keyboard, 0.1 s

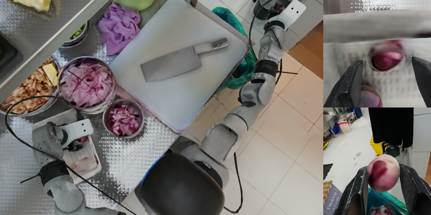R 401 768 525, 39 26 88, 86 25 -45, 32. L -276 854 93, 16 98 7, 38 0 -93, 53. Camera 870, 0 97 22, 100 0 0

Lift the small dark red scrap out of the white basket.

R> d1 x32 L> x3
